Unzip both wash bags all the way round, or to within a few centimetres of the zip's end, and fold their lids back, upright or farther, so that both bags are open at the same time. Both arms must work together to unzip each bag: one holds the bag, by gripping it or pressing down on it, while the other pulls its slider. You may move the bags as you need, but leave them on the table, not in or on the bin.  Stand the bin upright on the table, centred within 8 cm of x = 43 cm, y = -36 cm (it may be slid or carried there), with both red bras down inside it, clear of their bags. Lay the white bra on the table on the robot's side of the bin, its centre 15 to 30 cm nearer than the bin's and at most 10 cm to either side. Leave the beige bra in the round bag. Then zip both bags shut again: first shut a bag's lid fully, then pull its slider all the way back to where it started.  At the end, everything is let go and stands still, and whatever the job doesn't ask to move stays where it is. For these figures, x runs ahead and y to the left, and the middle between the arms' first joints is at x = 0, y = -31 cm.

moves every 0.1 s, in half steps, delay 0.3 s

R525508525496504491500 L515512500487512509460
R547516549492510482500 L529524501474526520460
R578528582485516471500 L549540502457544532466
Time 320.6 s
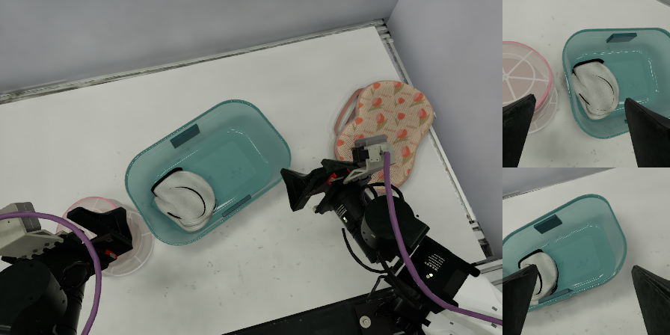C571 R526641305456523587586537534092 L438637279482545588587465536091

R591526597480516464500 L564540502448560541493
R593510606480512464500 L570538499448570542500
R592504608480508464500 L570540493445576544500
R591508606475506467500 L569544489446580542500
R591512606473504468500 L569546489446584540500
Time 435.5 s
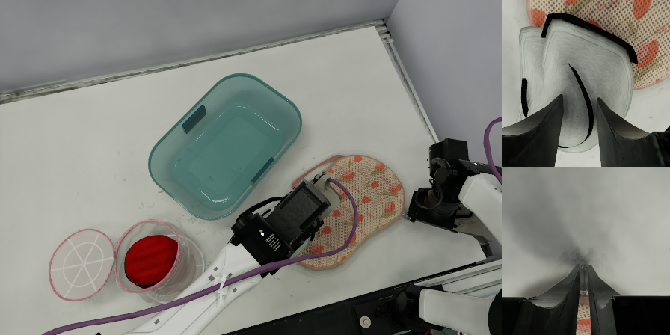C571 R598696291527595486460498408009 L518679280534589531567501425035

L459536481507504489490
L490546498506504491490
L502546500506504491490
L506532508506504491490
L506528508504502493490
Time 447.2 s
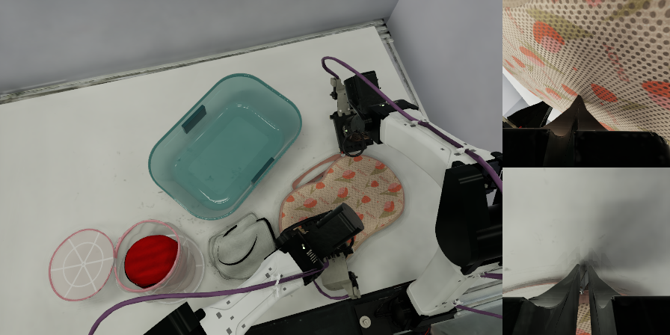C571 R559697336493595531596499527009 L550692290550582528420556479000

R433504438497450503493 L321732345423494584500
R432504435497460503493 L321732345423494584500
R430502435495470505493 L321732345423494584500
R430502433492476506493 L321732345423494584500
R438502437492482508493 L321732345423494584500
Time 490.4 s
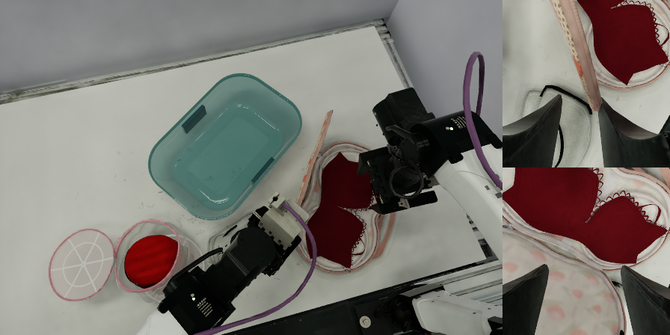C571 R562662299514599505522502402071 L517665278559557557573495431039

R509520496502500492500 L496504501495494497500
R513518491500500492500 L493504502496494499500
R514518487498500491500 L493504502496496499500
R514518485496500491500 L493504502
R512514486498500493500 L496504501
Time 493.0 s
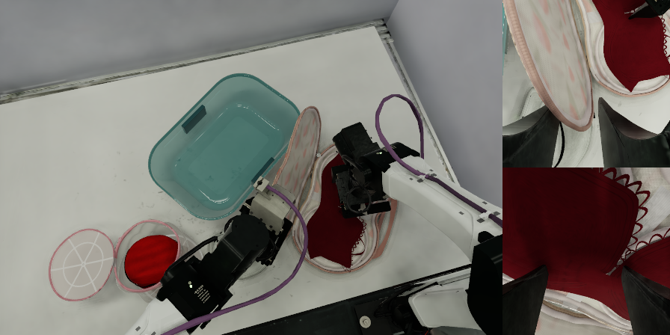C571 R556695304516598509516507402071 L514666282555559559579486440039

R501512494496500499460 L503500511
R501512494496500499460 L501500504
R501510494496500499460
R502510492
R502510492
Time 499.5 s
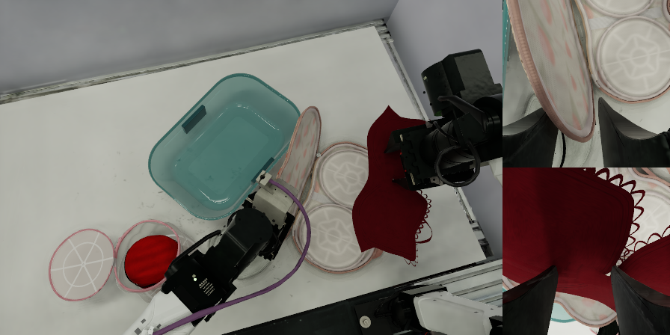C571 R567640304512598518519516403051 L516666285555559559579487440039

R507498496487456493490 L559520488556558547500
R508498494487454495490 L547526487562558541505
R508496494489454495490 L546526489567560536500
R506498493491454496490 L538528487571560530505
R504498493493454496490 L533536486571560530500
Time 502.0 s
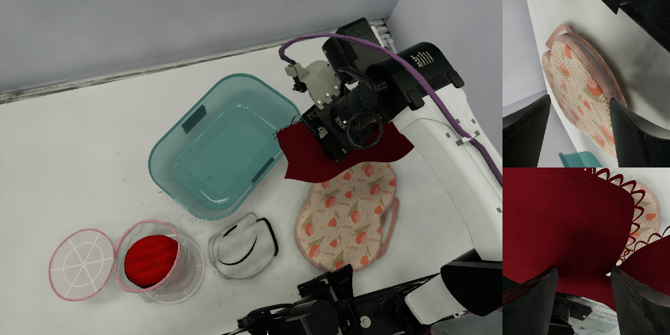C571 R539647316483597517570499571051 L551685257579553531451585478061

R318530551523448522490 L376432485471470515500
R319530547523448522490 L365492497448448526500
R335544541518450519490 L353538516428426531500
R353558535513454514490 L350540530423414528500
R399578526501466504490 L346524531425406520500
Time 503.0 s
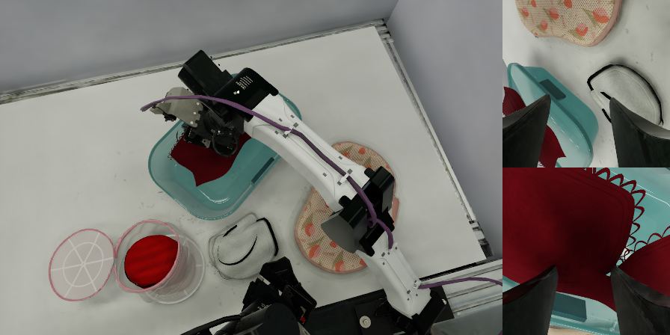C571 R484672330466593516525493597051 L515659259558570542475564428061

R502562484485492494490 L357508503437398505500
R498552485486492497490 L360514499437400505500
R495548486488492497490 L366520493435400502500
R495554486488492497490 L369518489435400502500
R497538487490492498516 L373512486438400499500
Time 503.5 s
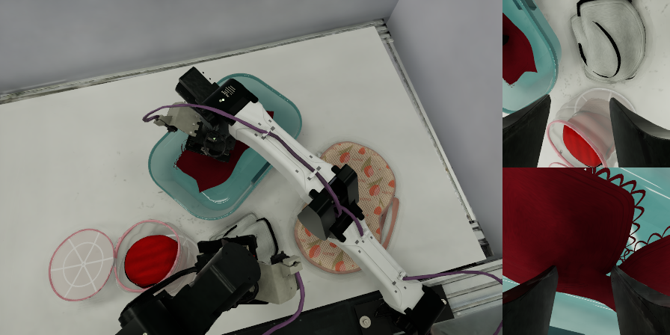C571 R484688331474596508524498597051 L491655267534583545528537411061

R497514489494492500516 L380508486440400499500
R494502492497492503515 L389508482445406498500
R494504492497492503500 L398506478447412499500
R496506491495494503500 L420506473455430499500
R496506491495494503500 L438502470461442498500
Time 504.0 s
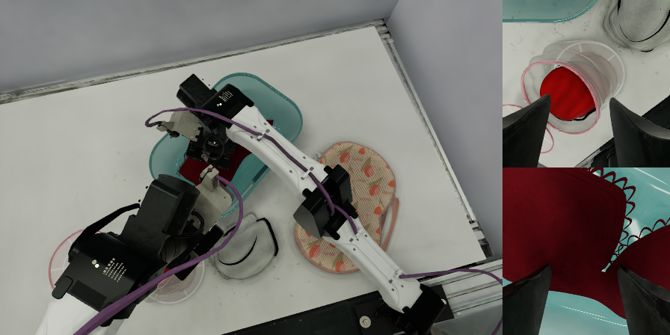C571 R484694330476597505524501597065 L469655273514593535574513435061

R496494491497494503500 L464504464469464500500
R493474494500496506500 L483502463475480500500
R495460495502496507500 L492504465481490501500
R497448495502498507500 L496504468483494502500
R503418495504498509500 L495504472485496502500
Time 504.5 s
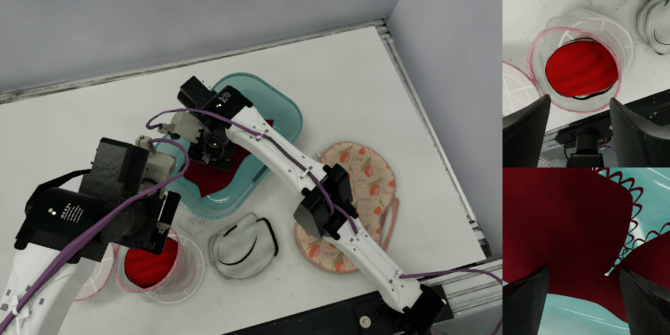C571 R484696329477597503522502597067 L454655276504598521596502472061

R509390496508498510500 L494504474485496502500
R515356498514498518500 L496504476487498501500
R518328501522498526500 L496502483489498501500
R520330503526500529500 L497502489494500500500
R510344517529500532500 L497500495
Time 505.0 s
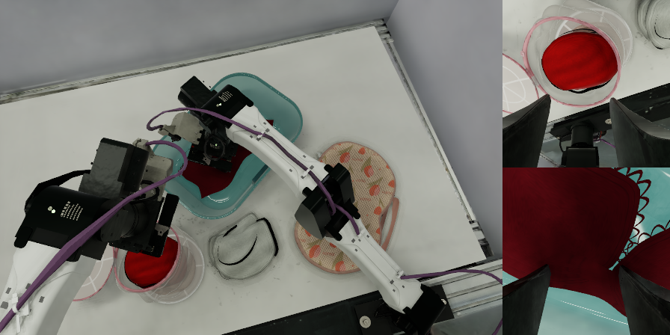C571 R486693328477597501521503598067 L454655273503599516597501475061

R496402526524500527500
R496460517513500514500
R498496510505500505500
R499500506
R498494508
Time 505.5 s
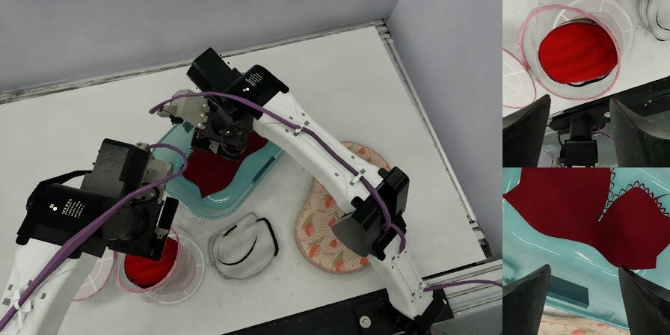C571 R489667327465593513520494598067 L453655272503599513597500476061

R498492508
R499492506
R499490504
R501490502
R501486502
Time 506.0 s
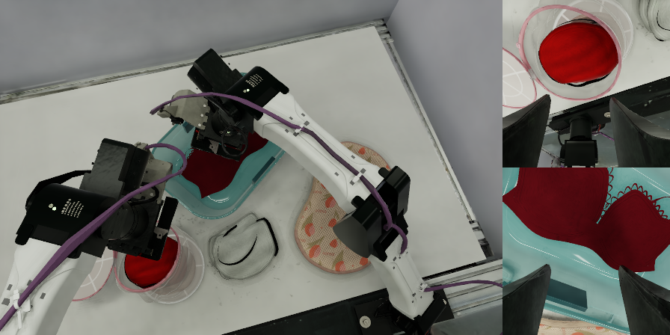C571 R489668328464593513520494598067 L453655272503599513597500476061

R501486502
R500486500
R500488498
R499490498
R499496498
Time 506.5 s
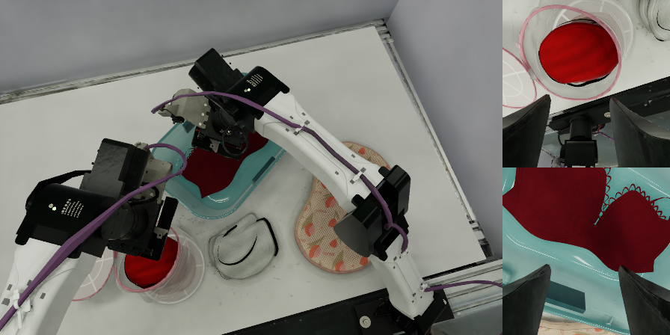C571 R489669328464592514520494598067 L453655272503599513597500476061

hold
R500504498
R500504498
R500504498
R500504500
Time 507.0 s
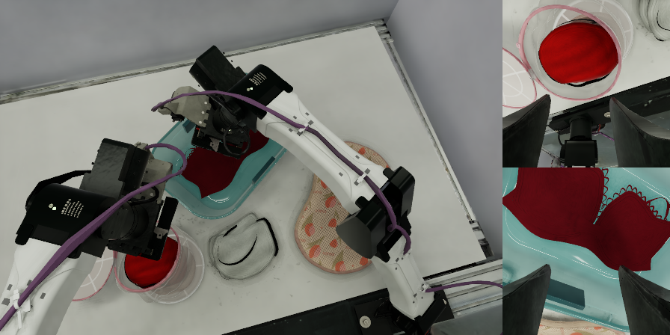C571 R489667328463592515520493598067 L453655272503599513597500476062

R500504500
R500504500
R500504498
R500504500
R500504500
R535500492496520501500 L495528495
R569494487495540503500 L491558487500496500500
R615484480493566504500 L483596477
R634458491501588511500 L480612466502494500500
R641448505507600514500 L485594480509494498500
R643460505507606512500 L493572496515496498500
R643490507501576504500 L499552512517498496500
R645518506495544497500 L501544511513498497500
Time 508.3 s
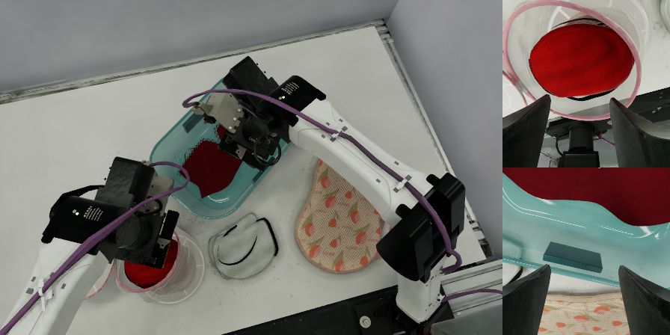C571 R507667321469594516545499589067 L450671266501600506597500477061

R636536508492516492500 L500534506511498499500
R629542506490498489500 L501528502507498498500
R597536502494488492500 L500520500
R572526500496482493500 L498518500
R540514498499484496500 L498516500506498501460
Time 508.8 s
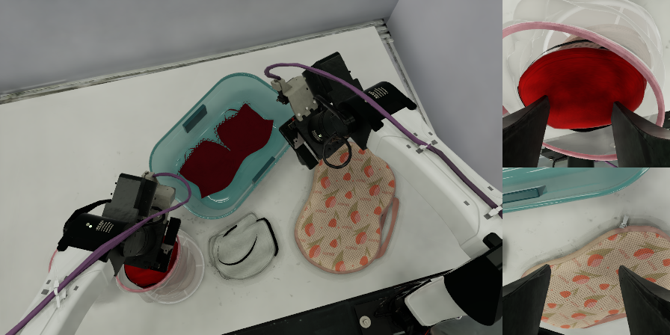C571 R537665321477594525575501566067 L450680267502599511598500478061

R519508499500488498500 L496516499506498501460
R507506496498494500500 L492514498505498505460
R503506495 L492516498503498505460
R505506495 L492516498503498505460
R505506495 L492516498503498505460
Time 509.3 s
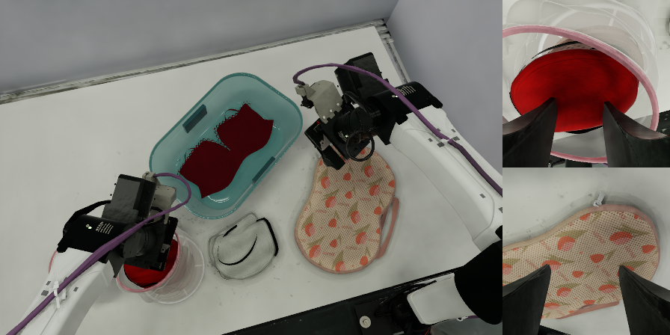C571 R548669322478595521571500570067 L451681267505599511597497478045

R505506497 L492516498503498505490
R505504497 L492516498503498505490
L492516498503498505490
L492516498503498505490
L492516498503498505490
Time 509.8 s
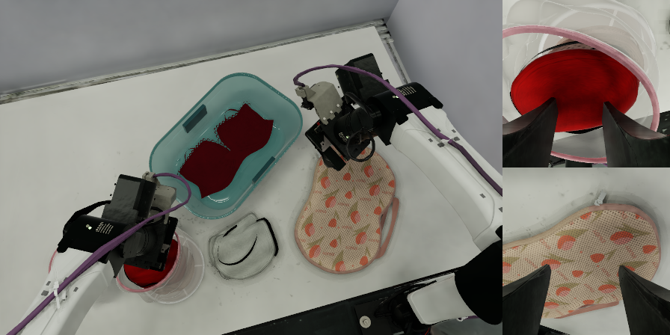C571 R548669322478595521570501571067 L451681267505599511598498478044

L492516498503498505490
L492516498503498505490
L492516498503498505490
L492516498503498505490
L492516498503498505490
L493516496
L492516498503498505490
L492516498503498505490
L492516498503498505490
L492516498503498505490
L492516498503498505490
R492524516500500500468 L491506502
R485546535500502500468 L490496506
R474576561500504500477 L487484511
R464602584 L486472515
R464608586 L485460517
R464590584508506502500 L487452511
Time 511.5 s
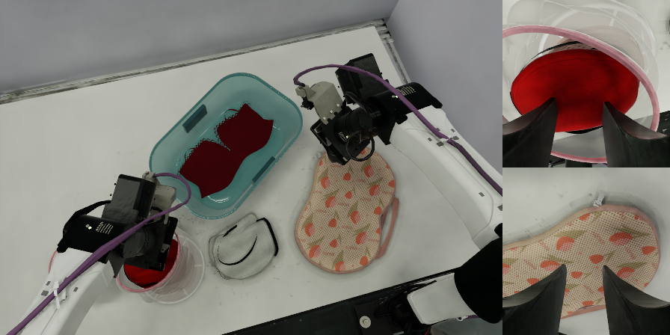C571 R548671323478595520571501571035 L451680267505599512598498478044

R467562572516506504500 L488436499497500505490
R472546563519506505500 L488420489495500505490
R479538550517504504500 L490408481493500504490
R487540536512504503500 L491402477491500504490
R493544519504504499500 L490416475490500506490
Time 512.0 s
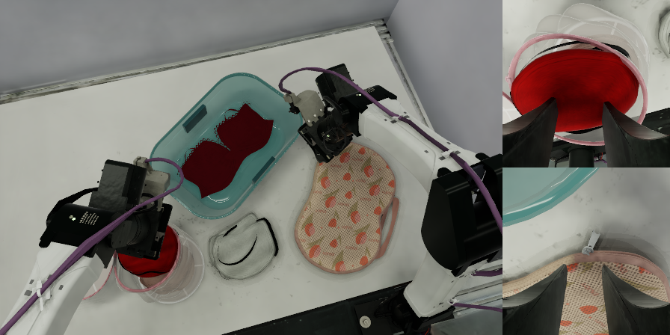C571 R545690330480597515571504570035 L450671273505598516598498479044

R495544511 L489434470488500505490
R493534511500504498485 L490470466486500507490
R495528511502504499485 L489490468486500507490
R495522511502504499489 L490502475488500505490
R496522509 L492502483491500504490
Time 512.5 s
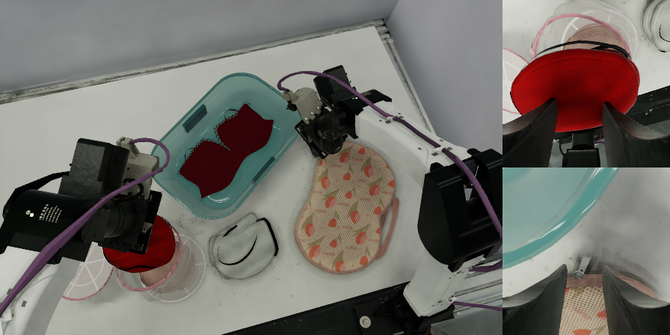C571 R544694334478595520571501570033 L450653274505598519598499478044

R496522507 L495502488493500504490
R496520507 L494502490495500505490
R498520508 L496500493
R497514503 L497498495
R498506501500502498481
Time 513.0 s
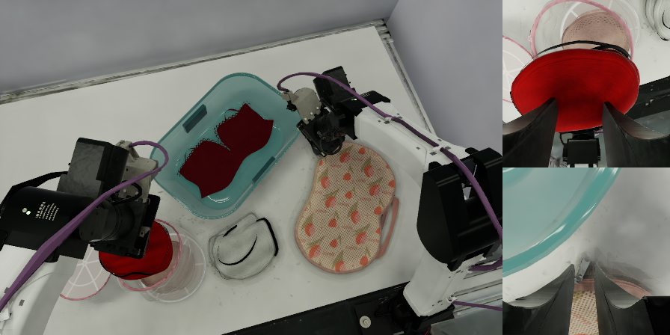C571 R544695335478595521572501570020 L449653271504599514598499478044

R498500501500500500481
R498496501500500500489
R498496501500500500492
R500496502500500500492
R500498502500500500492
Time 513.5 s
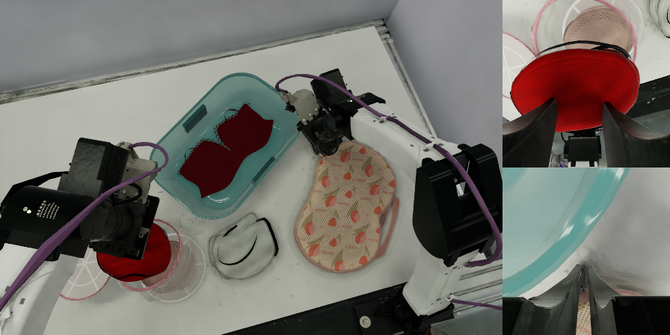C571 R543697335479595521573501569009 L448653271503599513598500479044

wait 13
L520504534507502498490
L539506568514504495490
L563512611522506493490
L582518641529508491490
L591520655534506490490
L593516662536506489490
L592512664538506487490
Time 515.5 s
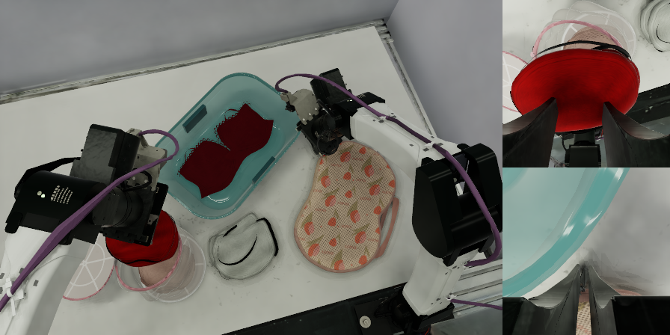C571 R543697335479596521573500569009 L453653280504598518597500475044

L592510666538506487490
L591522661538506487490
L590532657538506487490
L570564621525504490490
L551586591512502495490
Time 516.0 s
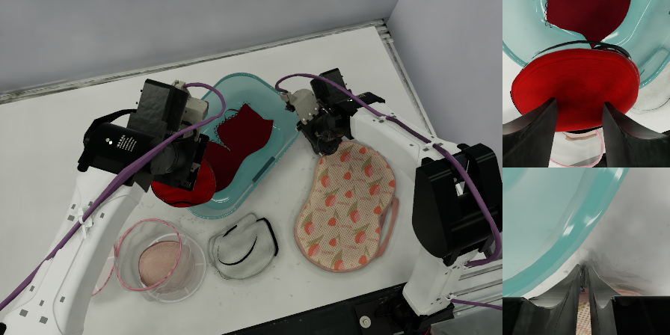C571 R543697335479596521573500569009 L468657305510594533595500469044

L531600564505498497490
L521606549500498498490
L516588535502498499490
L513576522500498498490
L511564515
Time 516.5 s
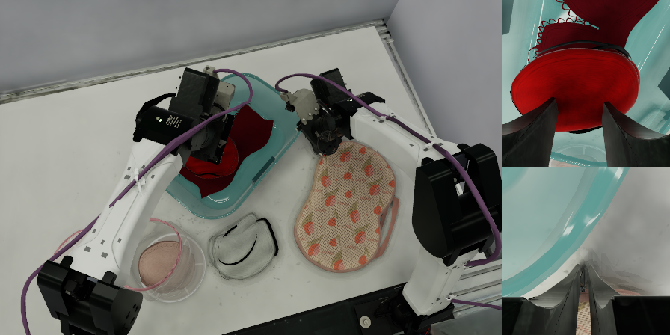C571 R543697335479596521573500569009 L479673325514591540594500466044

L510554511500498500490
L508542508500498498517
L509530506500498498517
L507524504500498498516
L508522502
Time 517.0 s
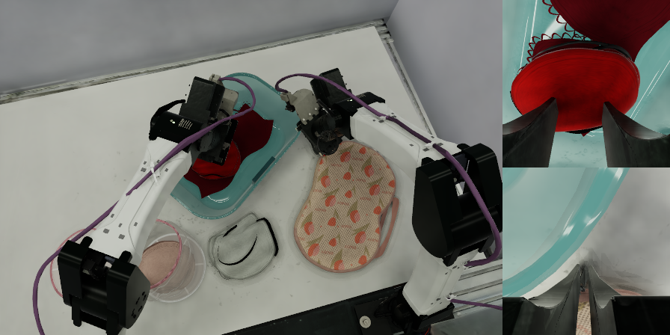C571 R543697335479596521573500569009 L480683328514591539594500466044

L508524502
L506522501
L506522500
L505520497
L504512499
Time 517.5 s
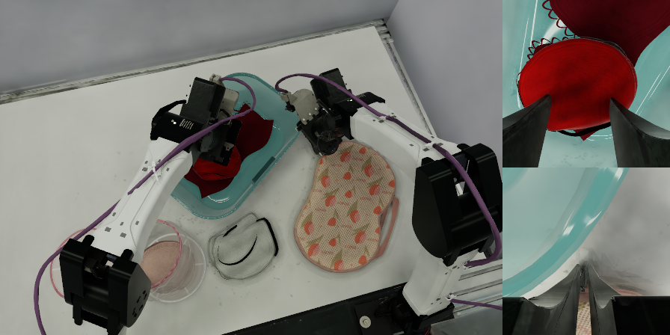C571 R543697335479596521573500569009 L480684329514591539594500466060

L504504499
L502502500
L499490496
L496478491
L494458484
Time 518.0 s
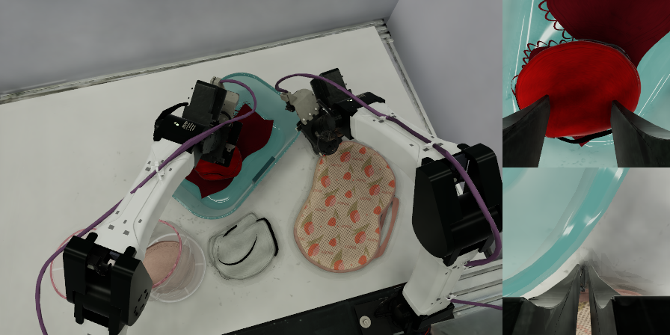C571 R543697335479596521573500569009 L481686329514591539594500467060

L493438478502500500500
L490402466506500500500
L489366454511500497500
L488340451516500496500
L488324458522500493500
L488358472520500495500
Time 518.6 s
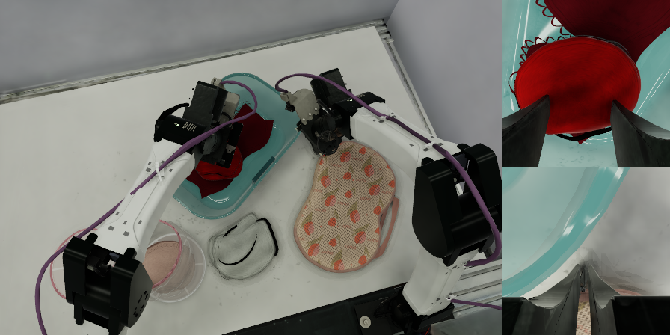C571 R543697335479596521573500569009 L481685327514591538594500467060

L487408476511500497500
L487450480
L488472482
L489470485
L490468489
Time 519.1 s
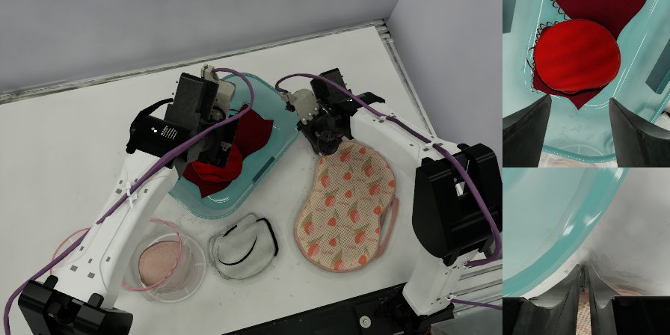C571 R543697335479596521573500569009 L481666323517587546594499466060

L490466491
L493466494
L494466499506500500500
L498476501506500500500
L499492504
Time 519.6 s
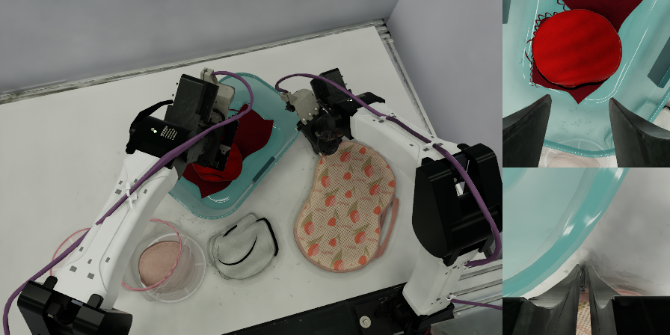C571 R543697335479596521573500569009 L480666321516589544594500466060

L499504504
L501508504
L501508504
L501508504
L501506504
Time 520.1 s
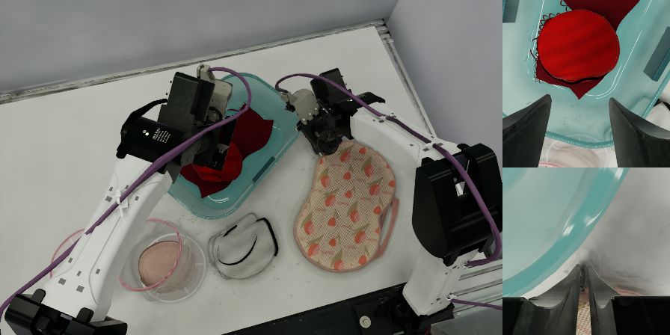C571 R543697335479596521573500569009 L479661320517587546594500466060

L501506504
L501506504
L501506504
L501506504
L501506504
L501506502
L501506502
L501506502
L500508500
L500506500
L510506484500520506460
L517508465502540515460
L527508441508566525460
L539494419513584528478
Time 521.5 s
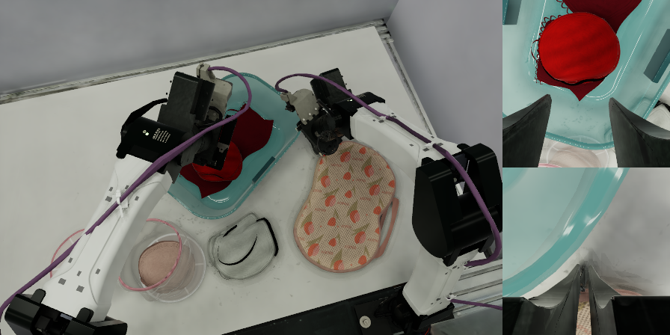C571 R543697335479596521573500569009 L479661320517587547594500466054

L548462415522596526484
L550438424531602522500
L552440433534604521500
L550460432531606524500
L558476434529606524500
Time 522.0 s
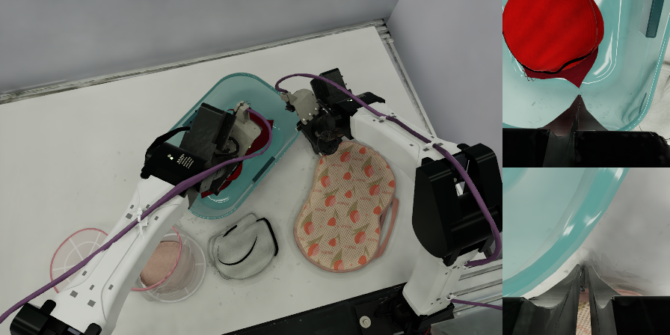C571 R543697335479596521573500569009 L484669308518590539573514433000

L562486435529606524500
L575488439532604521500
L587488442535604517500
L602490449537604516500
L611494454538604514500
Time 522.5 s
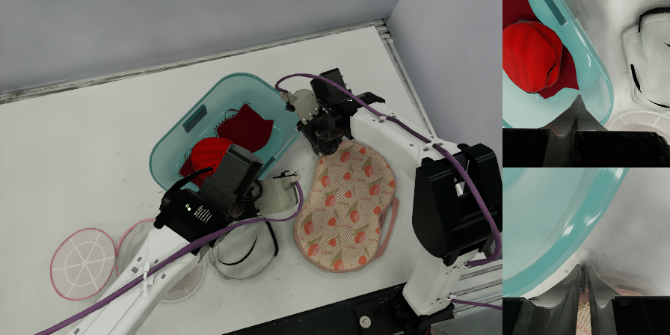C571 R543697335479596521573500569009 L494667295528589537517533407000

L614498459538604514500
L615502461538604514500
L621514479532588510500
L627530497527574509500
L631542513520562509500
